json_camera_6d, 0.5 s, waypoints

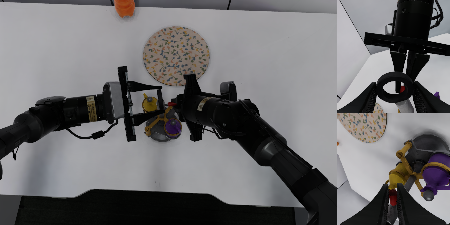R 22 -21 752, -44 -15 89, 11 97 22, 9. L -26 -28 717, 97 -13 22, 12 99 6, 45. Camera 872, 0 -31 -95
{"right": {"position": [0.022, -0.021, 0.752], "rotation": [0.892, -0.197, 0.408, 0.115, 0.969, 0.217], "gripper": 0.009}, "left": {"position": [-0.026, -0.028, 0.717], "rotation": [0.230, 0.031, -0.973, 0.122, 0.991, 0.060], "gripper": 0.045}}

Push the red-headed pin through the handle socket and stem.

{"right": {"position": [0.025, -0.023, 0.752], "rotation": [0.890, -0.211, 0.404, 0.127, 0.966, 0.224], "gripper": 0.000}, "left": {"position": [-0.022, -0.022, 0.716], "rotation": [0.303, 0.002, -0.953, 0.314, 0.944, 0.102], "gripper": 0.000}}
